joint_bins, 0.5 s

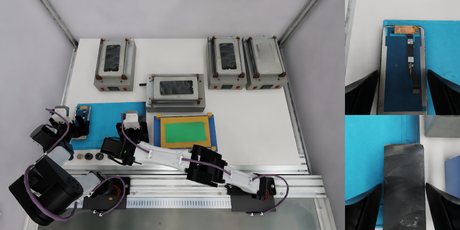R joints 76 142 120 -48 52 64, 236 186 43, 81 1 -58, 4 -100 3, 68. L joints 46 80 21 20 37 25, 273 459 35, 86 2 -51, 4 -100 3, 75. Camera 20 24 844, 34 0 -94, 0 -100 0

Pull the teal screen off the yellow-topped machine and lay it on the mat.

127 131 124 135 127 127 187 128 139 123 144 128 128 179
